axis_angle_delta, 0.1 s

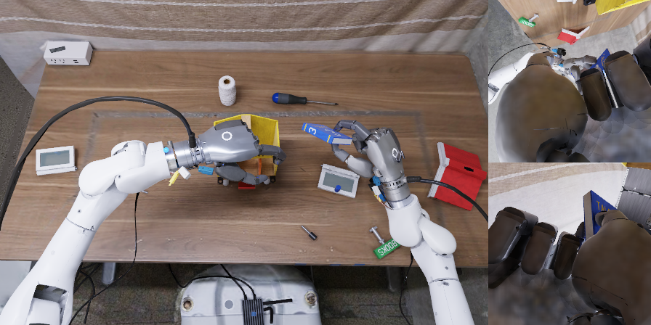R 528 -182 292, 48 87 -12, -68 29 -67, 14, tips -33 -153 229, -29 -173 229, -14 -149 134, 6 -152 126, 27 -156 120. L 442 -34 294, -5 -61 -79, 64 -63 45, 32, tips -42 146 232, -42 184 232, -9 137 133, 10 139 129, 36 142 125. Camera 108 25 1037, 43 -1 -90, -1 -100 0

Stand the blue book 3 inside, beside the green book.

right position: -2.3 2.3 0.4; rotation: 0.85 0.41 0.33 3.2; gripper: 0.0
left position: -0.1 -0.4 0.9; rotation: -0.44 0.88 0.20 5.9; gripper: 3.5; thumb: 0.0 0.0 0.0; middle: 0.0 0.0 0.0; little: 0.0 0.0 0.0
